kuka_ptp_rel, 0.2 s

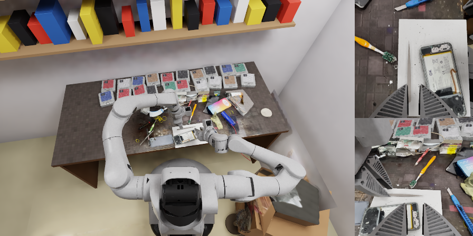R joints -59 -74 -27 -150 112 -29 -61, 453 -119 126, 63 24 -73, 25 -96 -10, 28. L joints -30 17 117 -85 -73 53 -28, 513 -11 57, 3 -18 -98, -99 -16 0, 20. Camera -174 -2 1274, 53 1 -85, -1 -100 -2

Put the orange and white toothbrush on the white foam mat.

R: PTP_REL {A1 6.28, A2 -1.24, A3 -6.47, A4 -0.93, A5 -0.47, A6 1.78, A7 0.45}
R: GRIP(29.0)
L: PTP_REL {A1 -0.01, A2 0.05, A3 -0.02, A4 -0.06, A5 0.00, A6 0.02, A7 0.00}
L: GRIP(22.3)
